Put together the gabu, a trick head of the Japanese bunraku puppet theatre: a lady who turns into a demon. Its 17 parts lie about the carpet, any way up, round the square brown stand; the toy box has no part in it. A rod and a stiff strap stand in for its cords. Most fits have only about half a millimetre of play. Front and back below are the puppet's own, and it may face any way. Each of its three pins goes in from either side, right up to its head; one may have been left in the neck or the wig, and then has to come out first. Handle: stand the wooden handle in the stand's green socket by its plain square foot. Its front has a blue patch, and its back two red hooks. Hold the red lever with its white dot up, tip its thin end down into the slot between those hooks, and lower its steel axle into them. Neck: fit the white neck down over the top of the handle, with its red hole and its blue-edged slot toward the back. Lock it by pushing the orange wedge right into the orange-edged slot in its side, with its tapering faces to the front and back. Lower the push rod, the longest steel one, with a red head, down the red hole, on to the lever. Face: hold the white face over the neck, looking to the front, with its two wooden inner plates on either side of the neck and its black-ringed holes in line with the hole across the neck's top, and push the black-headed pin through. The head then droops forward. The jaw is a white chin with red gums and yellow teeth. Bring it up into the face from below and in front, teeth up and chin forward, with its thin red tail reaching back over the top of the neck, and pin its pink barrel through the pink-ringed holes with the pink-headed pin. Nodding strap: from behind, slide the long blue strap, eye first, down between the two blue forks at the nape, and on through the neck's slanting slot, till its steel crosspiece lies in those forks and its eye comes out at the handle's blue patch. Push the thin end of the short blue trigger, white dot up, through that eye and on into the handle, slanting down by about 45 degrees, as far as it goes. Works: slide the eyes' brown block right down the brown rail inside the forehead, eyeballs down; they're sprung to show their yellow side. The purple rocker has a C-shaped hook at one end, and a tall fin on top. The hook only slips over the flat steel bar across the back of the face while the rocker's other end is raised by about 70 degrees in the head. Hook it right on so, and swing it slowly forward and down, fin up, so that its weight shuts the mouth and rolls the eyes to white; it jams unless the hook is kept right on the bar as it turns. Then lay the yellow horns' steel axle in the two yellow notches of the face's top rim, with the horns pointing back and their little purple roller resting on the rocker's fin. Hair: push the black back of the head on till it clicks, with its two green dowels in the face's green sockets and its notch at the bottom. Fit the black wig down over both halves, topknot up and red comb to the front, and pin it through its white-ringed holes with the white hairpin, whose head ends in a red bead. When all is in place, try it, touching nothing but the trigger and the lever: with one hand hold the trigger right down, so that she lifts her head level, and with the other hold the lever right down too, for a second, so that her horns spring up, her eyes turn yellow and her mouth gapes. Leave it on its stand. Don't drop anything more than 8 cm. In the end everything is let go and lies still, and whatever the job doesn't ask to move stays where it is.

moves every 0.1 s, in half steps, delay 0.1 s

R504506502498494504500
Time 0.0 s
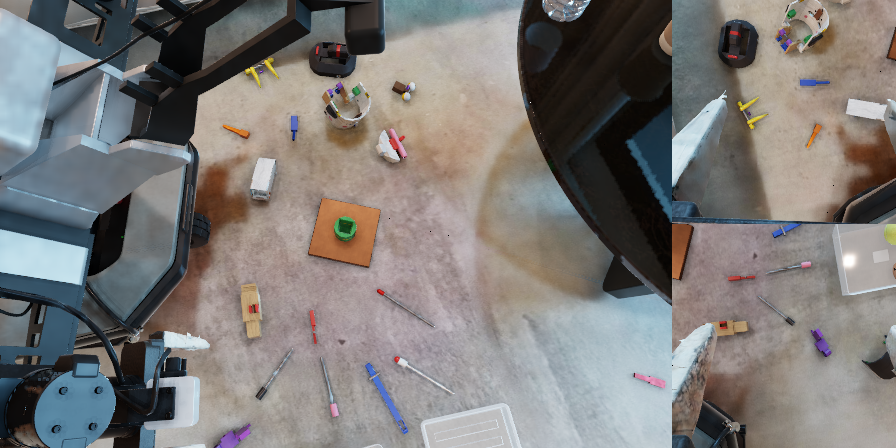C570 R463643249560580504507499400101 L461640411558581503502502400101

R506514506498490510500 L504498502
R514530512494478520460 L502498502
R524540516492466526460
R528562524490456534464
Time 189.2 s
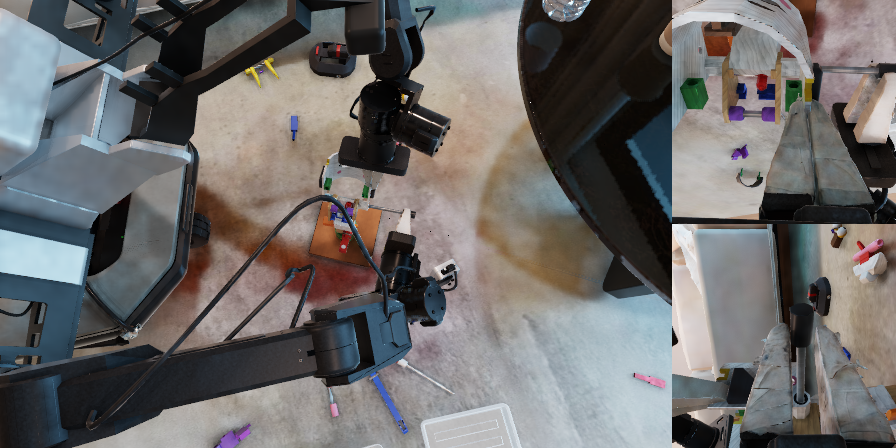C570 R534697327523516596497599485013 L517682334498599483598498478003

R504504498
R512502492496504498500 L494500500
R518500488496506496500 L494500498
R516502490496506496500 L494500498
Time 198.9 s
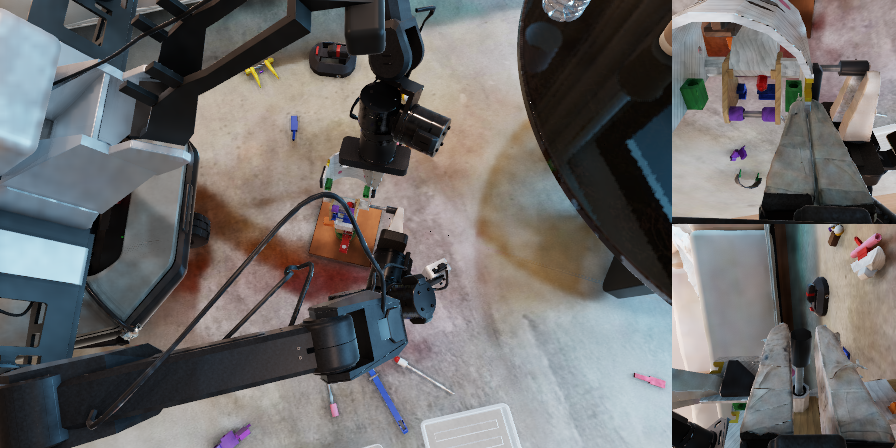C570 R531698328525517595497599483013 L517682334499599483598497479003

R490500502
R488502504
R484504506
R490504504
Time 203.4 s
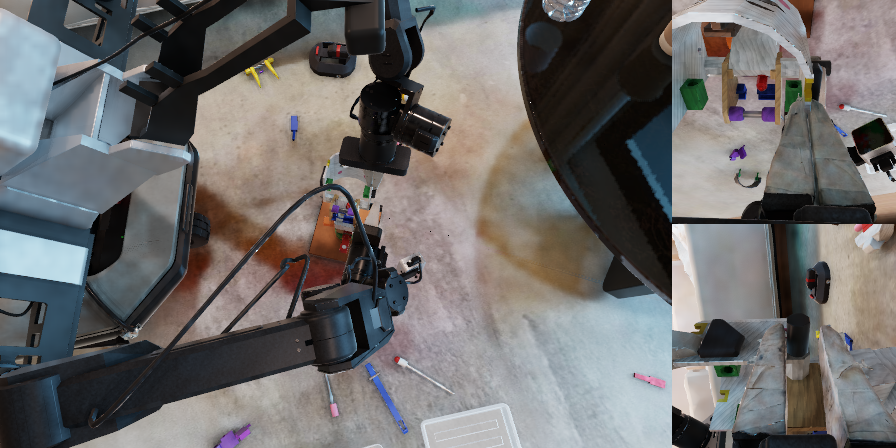C570 R520699331525517595497599483018 L517682334499599483598497479003

R518488478500504494500
R506486464
R499490452
R497488450
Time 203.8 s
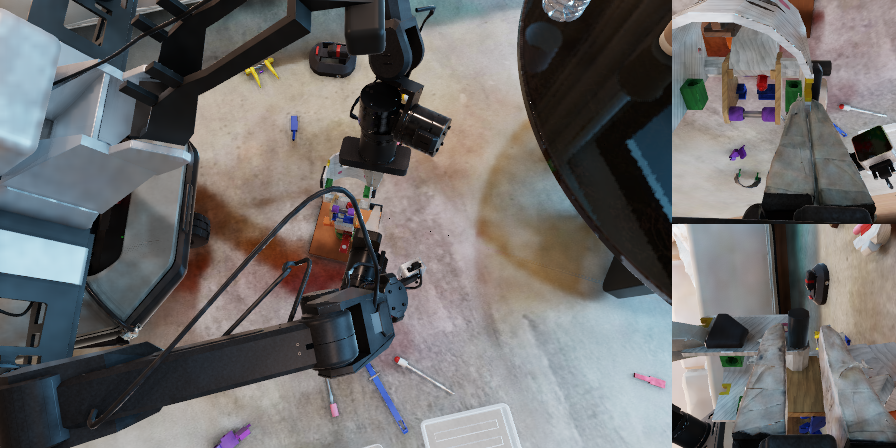C570 R520698326526517595498599483018 L517682334499599483598497479003

R502490468
R508494486
R508494496
R508494498
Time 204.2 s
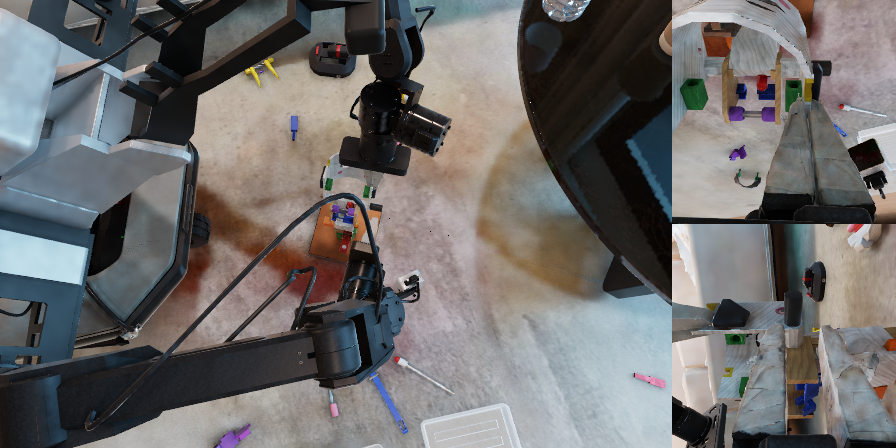C570 R519697322526517595498598483018 L517682334499599483598497479003

R508494498
R508494498
R508494498
R506496498
R504498498
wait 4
L498500500500500500514
L500500500500500500507
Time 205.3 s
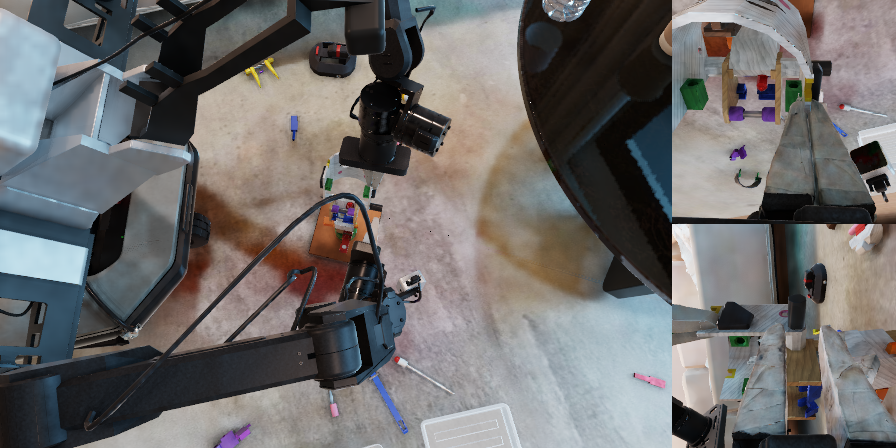C570 R520697322527517595499599483018 L517682334499599483598497479006

hold
hold
hold
hold
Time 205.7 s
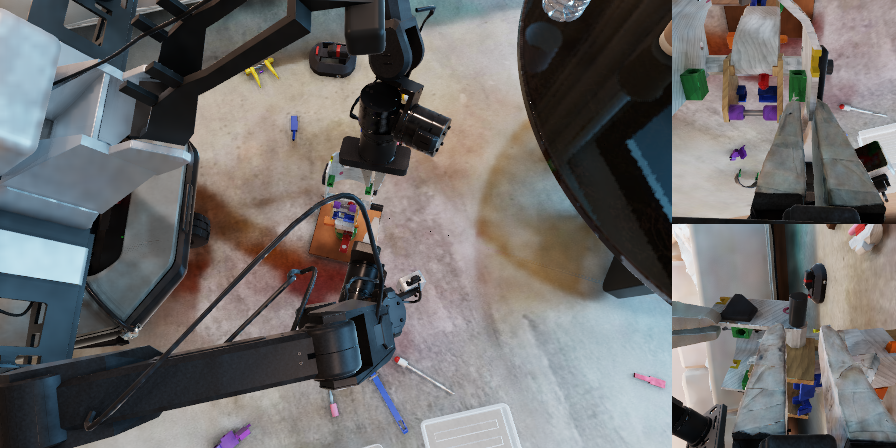C570 R520697322527517595499598483018 L517682334499599483598497479009

hold
L500484504
L500468506
L502454506
L504450504
L502470502
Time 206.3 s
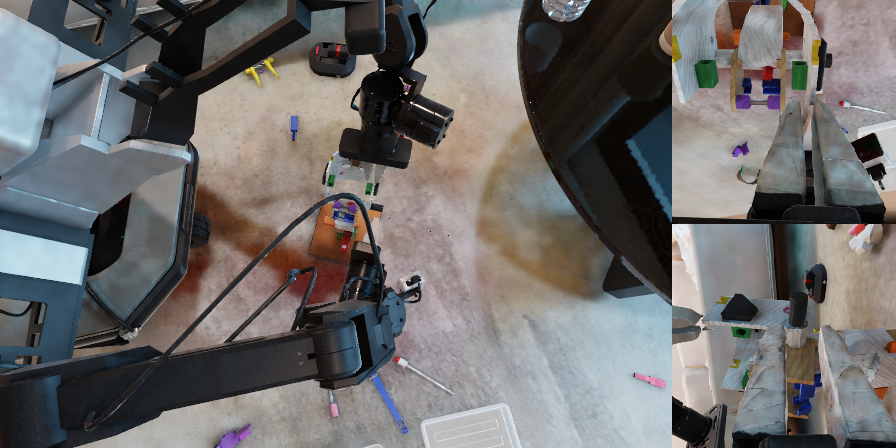C570 R520697322527517595499599483018 L517676336498599484598498478009

L504488500
hold
hold
hold
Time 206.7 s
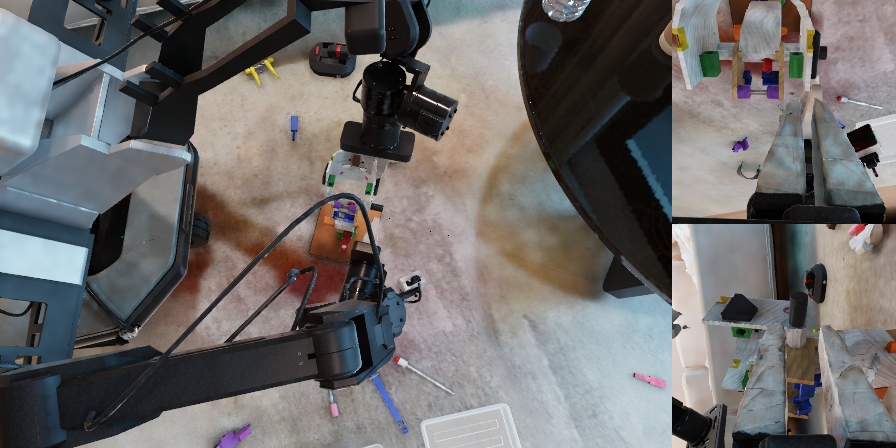C570 R520697322527517595499599483018 L517674336499599483598497478009

L506500516502504496530
L512502532504510494530
L523518568510526488517
L535530596514538482500
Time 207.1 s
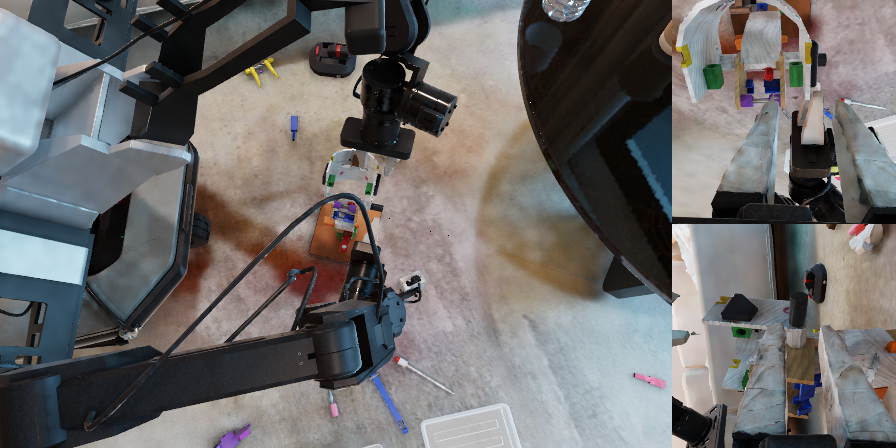C570 R520697322527517595499599483018 L520675341502599485594493467038

L529562612520546482500
L523586612524554482500
L509610604524556488500
L497622594524552492500
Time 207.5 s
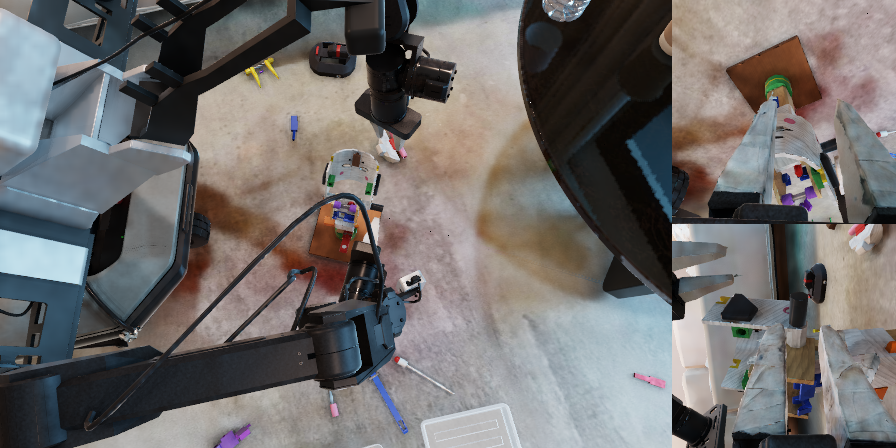C570 R520697322527517595499599483018 L526689361513599496572488431038

L491628588522548496500
L485630584520544498500
L485624576516534498500
L483618568514526500500
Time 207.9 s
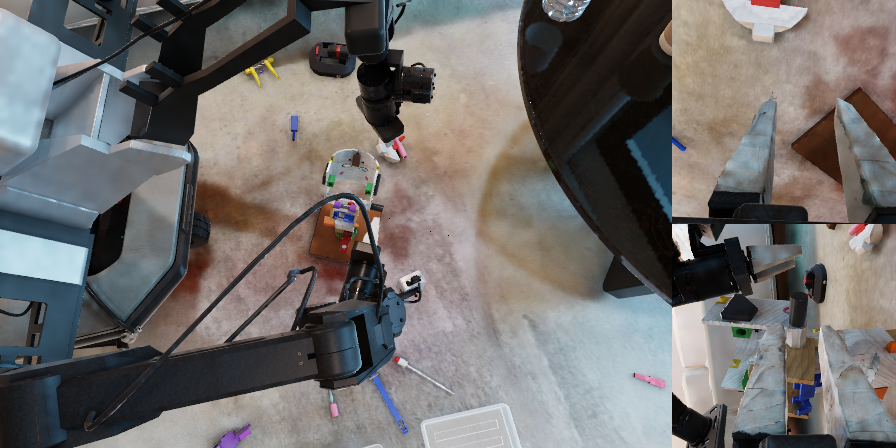C570 R520697322527517595499599483018 L525714377518598504544496410038

L490596544508514502500
L500578522
L508550508
L510530504
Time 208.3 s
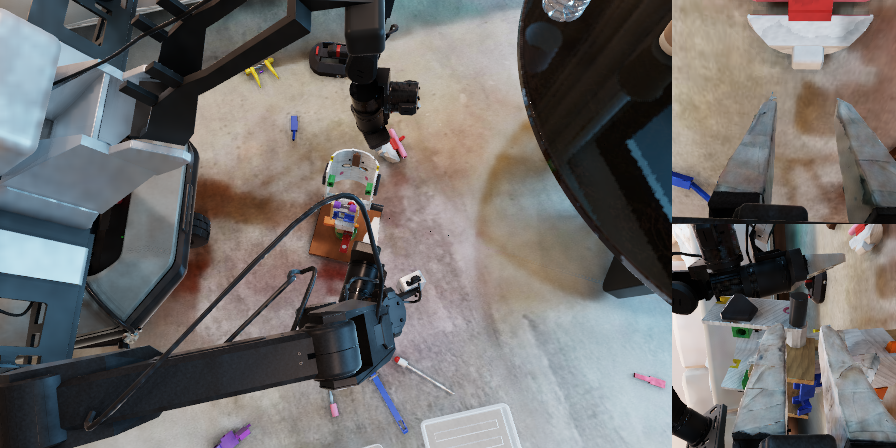C570 R520697322527517595499599483018 L523730382516598507538500408038

L506516504
L504510504
L502504502
L498504502
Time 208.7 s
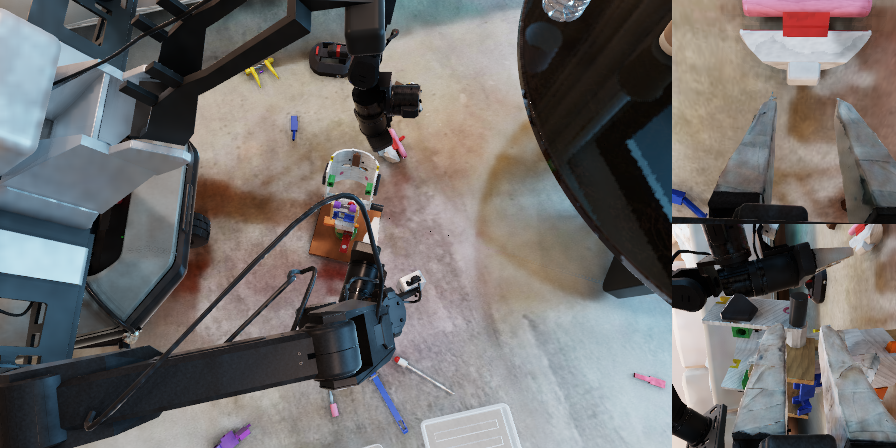C570 R520697322527517595499599483018 L525732382517598507539499408038

hold
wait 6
L502514500
L506528500500500498500
L504542500
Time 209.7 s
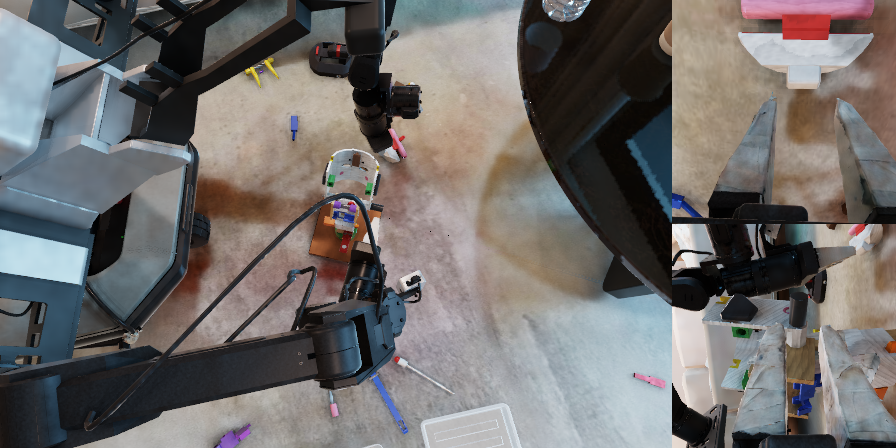C570 R520697322527517595499599483018 L525734382518598506539499408038

L504548502
L504536502
L504524502
L504512500
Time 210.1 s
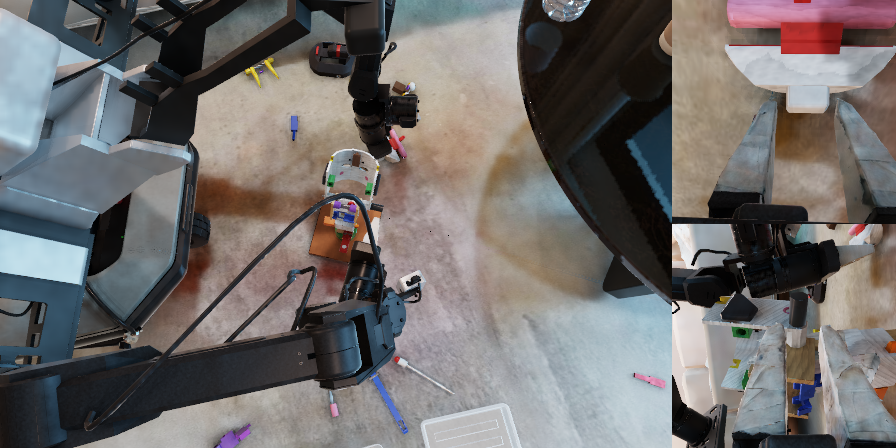C570 R520697322527517595499599483018 L525742383517598507539499408038

L506506500
L504502500500498500462
L502500500500498500462
L500500500500500500477
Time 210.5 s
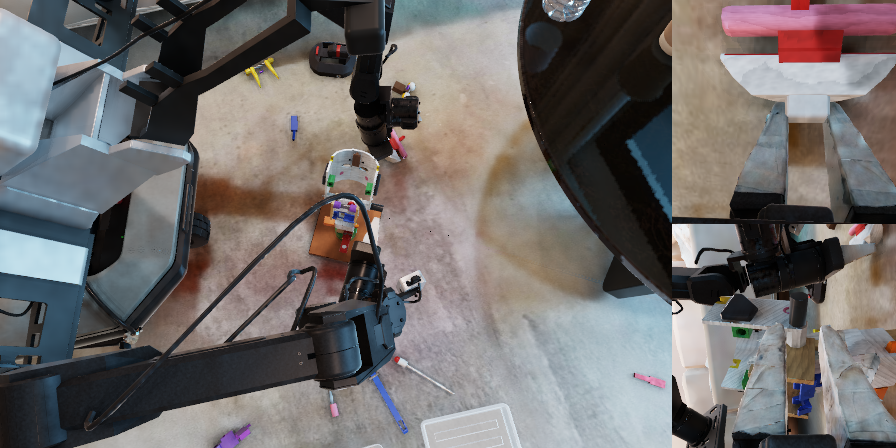C570 R520697322527517595499599483018 L526742383518598506539499408023

L500500500500500500478
L500500500500500500478
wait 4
R494488492494498498510 L500484500
R490478484490496496510 L500468500
R486444468482496492505 L522444484496510496490
R482420456474494488500 L548424467492520490490
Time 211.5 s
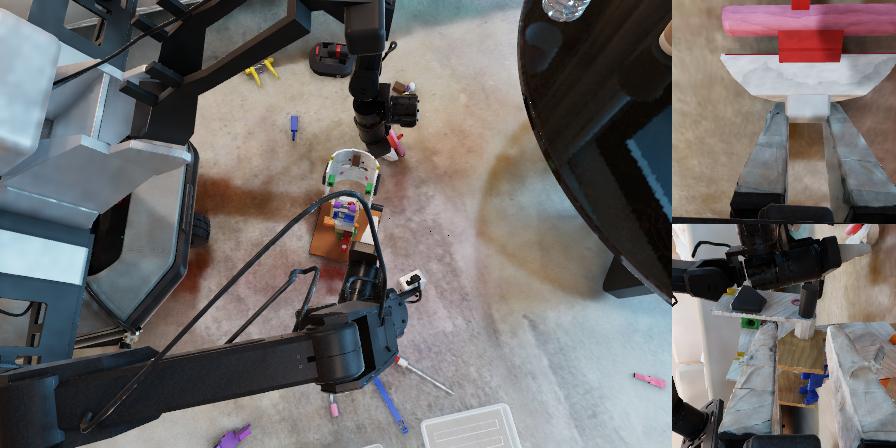C570 R518692319525522594503597476027 L526738383517598506536500407023

R473390450470492482500 L569408441488536484490
R467374448468492476500 L581400425486546478490
R453370453470490474500 L575396415486550474490
R446372457472490472500 L567394411486552470490
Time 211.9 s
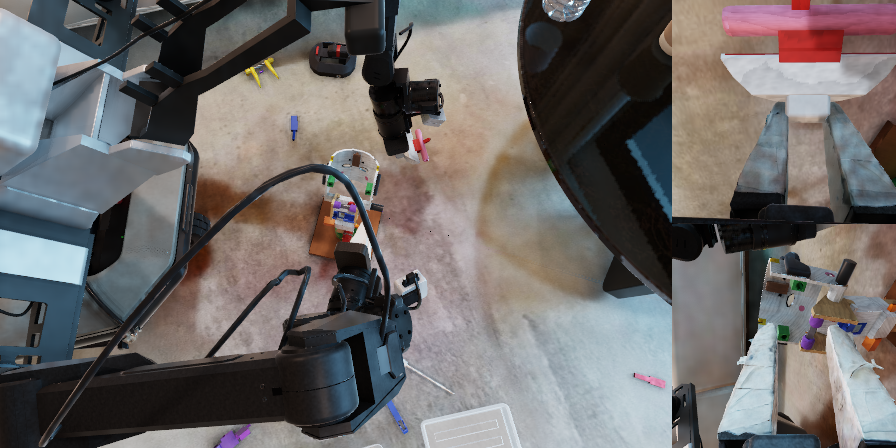C570 R512670309525540588521587455027 L539721371529595491505489401023

R442384467476488470500 L549390407486556468490
R440396473480486466500 L533388406488558466490
R464446506488490478500 L507390404492558464490
R488490534496496492500 L489392404492558460490
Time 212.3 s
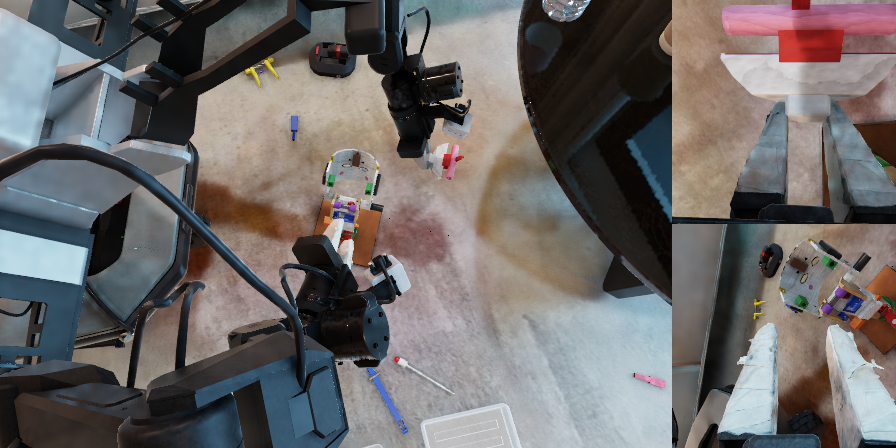C570 R503651304529547583542572445027 L547700353543585469460487409023

R496514538 L455398406494556462490
R502512528 L435402413496554462490
R506506518 L407412423496552464490
R504504512 L393418435496548466490
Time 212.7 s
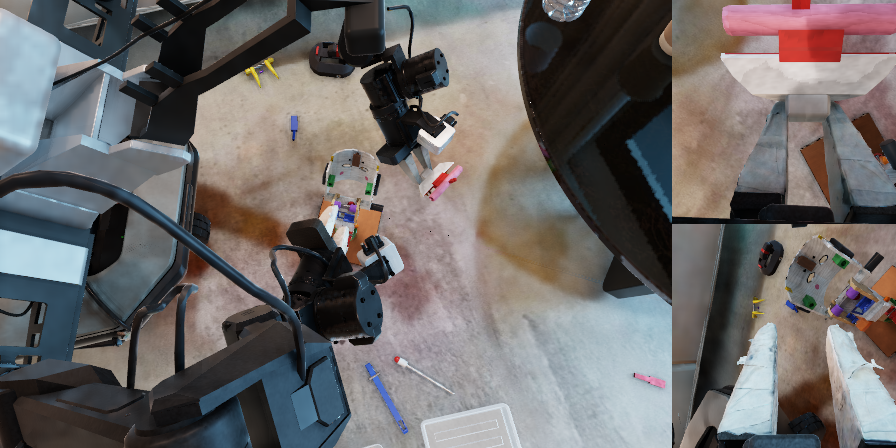C570 R503654309528548583542572445027 L536681336549571449426503433023

R502502508 L387434455500542474490
R500502506 L392442467500534478490
R500500504 L416456481498524484490
L432468489498518490490
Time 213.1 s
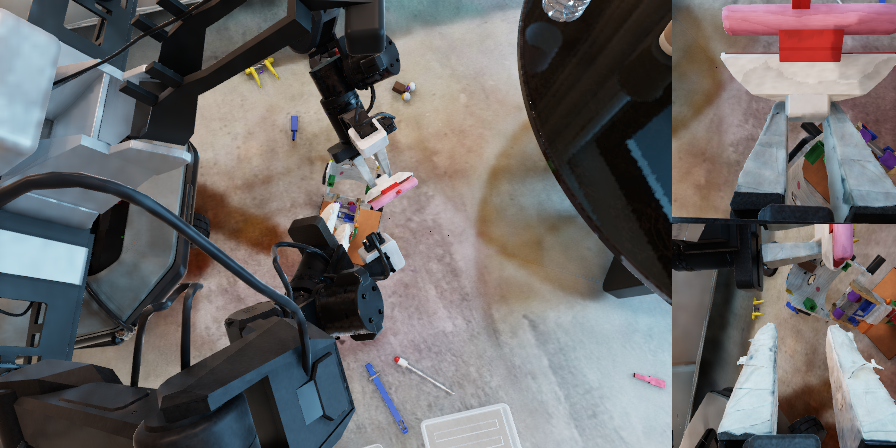C570 R503654309528548584542572445027 L516670329545563437413517454023

L458480496500510494490
L474482496498506496490
L486488498
L492490498500502498490
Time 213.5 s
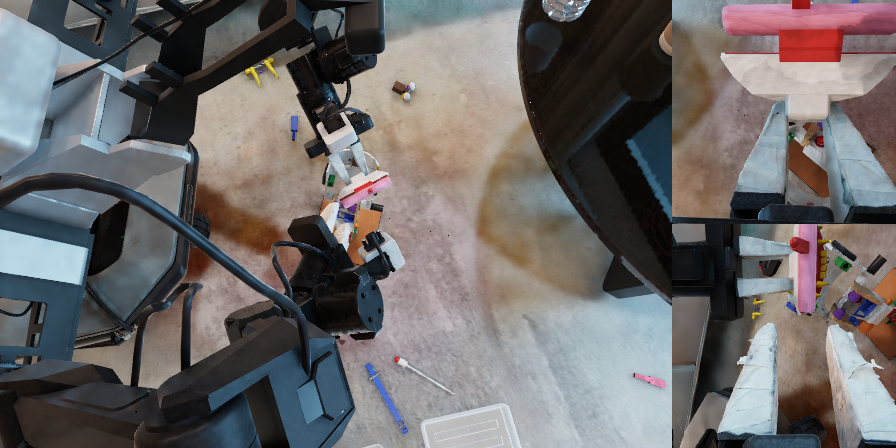C570 R503654310527548584542572445027 L510668329544561434411519459023

L496492498
L498494496
L500494498
L500494498
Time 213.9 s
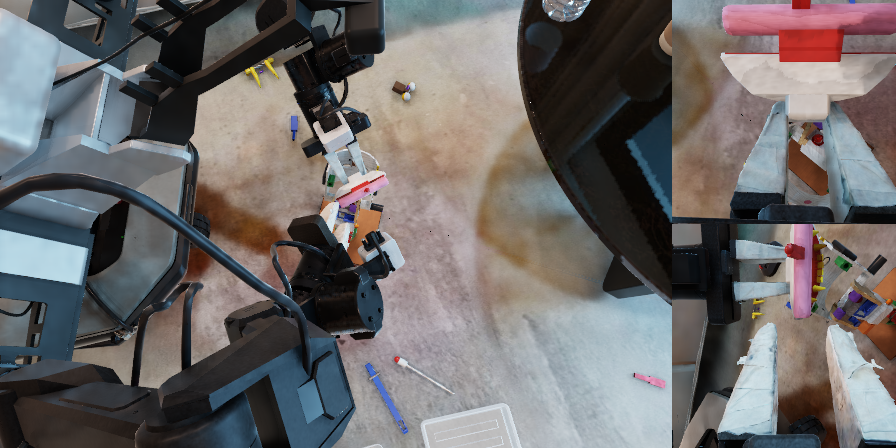C570 R503654310528547584542572445027 L509667329544561434411520459023

L500496498
L500496498
L500496498
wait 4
R504508512
R508516524
R508524534
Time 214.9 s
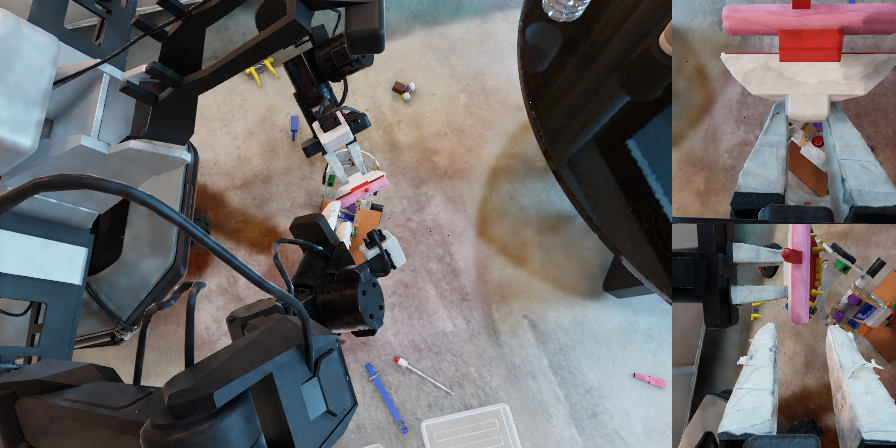C570 R504655312528548583542572445027 L509667329544561434411520459023

R510524538
R508518530
R504510522
R502506512
